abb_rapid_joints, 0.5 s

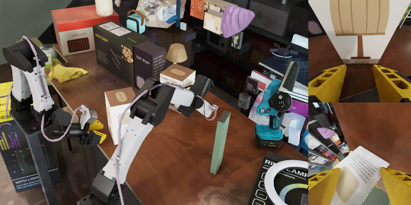R joints 13 140 105 -6 -30 98, 590 -89 73, 54 64 -55, -70 -3 -71, 85. L joints -79 110 23 53 -53 -28, 195 15 39, 88 -33 -33, -36 -93 -1, 57. Camera -256 -856 884, 52 62 -59, 77 -64 0
T_ROB_R: MoveAbsJ [12.5,139.6,105.0,-5.5,-30.0,98.1], vmax, fine, tool0;
T_ROB_R: g_MoveTo 85.1;
T_ROB_L: MoveAbsJ [-78.9,109.8,23.0,52.6,-53.1,-28.2], vmax, fine, tool0;
T_ROB_L: g_MoveTo 57.0;

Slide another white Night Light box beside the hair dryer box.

T_ROB_R: MoveAbsJ [16.9,141.3,107.5,-5.3,-26.7,101.8], vmax, fine, tool0;
T_ROB_R: g_MoveTo 86.0;
T_ROB_L: g_MoveTo 56.1;
